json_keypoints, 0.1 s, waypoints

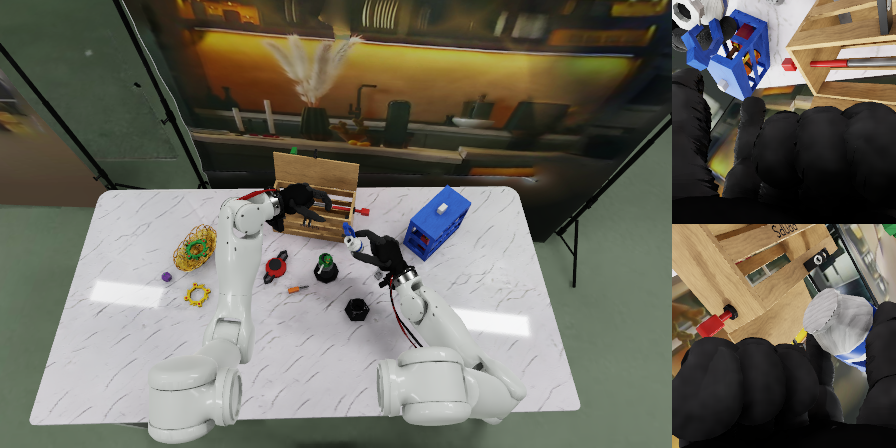R 448 -129 188, 13 99 6, -99 14 -10, 40, tips -8 -119 195, -3 -182 197, 10 -130 121, 20 -128 110, 29 -125 98. L 503 -35 286, -43 -70 -57, 90 -33 -28, 36, tips -46 133 184, -44 189 184, -16 137 116, -2 136 108, 9 134 100. Camera -108 -41 1298, 50 -2 -87, -4 -100 0
{"right": {"points": [432.5, -247.4, 180.6, 478.0, -132.9, 191.0, 418.4, -124.6, 184.8], "thumb": [-7.8, -119.0, 195.0], "index": [-3.3, -182.0, 196.7], "middle": [10.1, -129.8, 121.1], "ring": [20.2, -127.7, 110.4], "little": [28.8, -125.0, 97.9]}, "left": {"points": [555.4, 48.4, 354.8, 528.4, -44.2, 278.2, 478.4, -25.8, 293.8], "thumb": [-46.3, 133.1, 183.5], "index": [-44.0, 188.9, 184.5], "middle": [-16.1, 136.5, 116.2], "ring": [-1.9, 136.2, 108.0], "little": [9.5, 133.9, 100.1]}}

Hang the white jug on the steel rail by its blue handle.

{"right": {"points": [433.2, -206.2, 164.2, 464.2, -91.7, 184.9, 444.6, -87.9, 183.4], "index": [-3.4, -182.1, 196.7]}, "left": {"points": [555.0, 48.5, 355.0, 528.0, -43.9, 278.4, 478.6, -25.8, 293.5], "thumb": [-47.2, 132.2, 183.6], "index": [-44.8, 189.8, 184.6]}}
